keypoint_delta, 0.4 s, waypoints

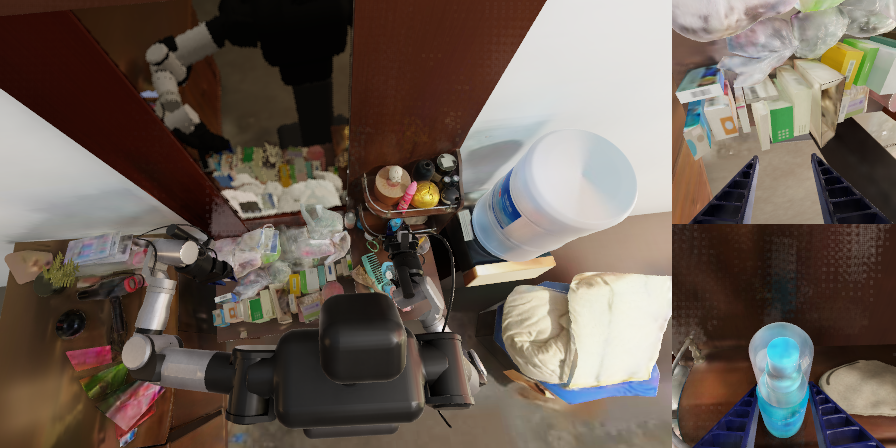R 209 1158 388, -11 32 94, 99 0 12, 40. L -376 1160 179, 29 95 -11, 94 -26 22, 46. Camera 1331, -1 95 32, 100 1 0

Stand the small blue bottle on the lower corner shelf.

R499502501511500500490500498 L500500500495501499504499501
